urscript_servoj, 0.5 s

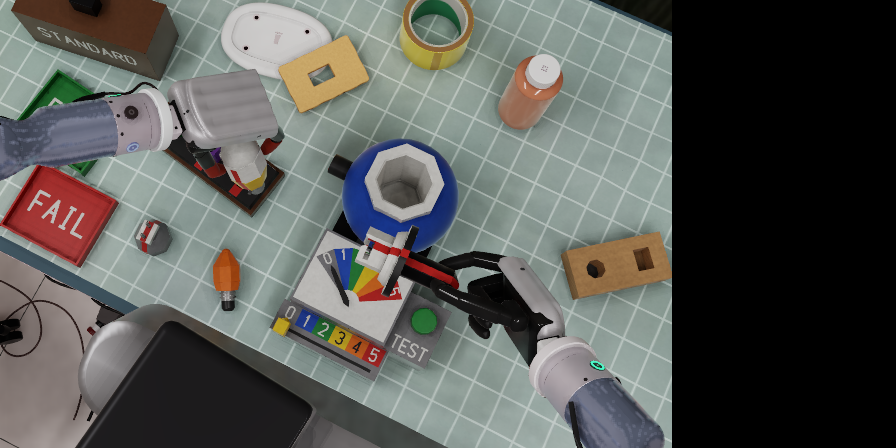R joints 43 -50 50 -101 120 26 -100, 395 -66 295, -4 100 1, 70 3 -71, 25, tips -13 73 144, -28 112 142, -27 76 81, -46 83 80, -63 89 75. L joints -34 -63 -46 -93 32 -8 67, 432 193 198, -24 -28 -93, 80 -59 -2, 45, tips 13 61 145, 28 122 143, 26 80 79, 43 81 74, 61 89 69. Camera 230 -36 1109, 19 10 -98, 47 -88 0
servoj([0.7496, -0.8798, 0.8721, -1.7587, 2.1004, 0.4585, -1.7395]) # right
rq_move(192) # right
set_thumb([-0.013, 0.073, 0.144]) # right
set_index([-0.028, 0.112, 0.142]) # right
set_middle([-0.027, 0.076, 0.081]) # right
set_ring([-0.046, 0.083, 0.080]) # right
set_little([-0.063, 0.089, 0.075]) # right
servoj([-0.5969, -1.1053, -0.8114, -1.6199, 0.5641, -0.1310, 1.1655]) # left
rq_move(141) # left
set_thumb([0.013, 0.061, 0.145]) # left
set_index([0.028, 0.122, 0.143]) # left
set_middle([0.026, 0.080, 0.079]) # left
set_ring([0.043, 0.081, 0.074]) # left
set_little([0.061, 0.089, 0.069]) # left

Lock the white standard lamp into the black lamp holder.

rq_move(255) # right
set_thumb([-0.013, 0.072, 0.145]) # right
servoj([-0.7435, -0.9614, -0.6402, -1.6839, 0.3382, -0.0439, 0.8652]) # left
rq_move(255) # left
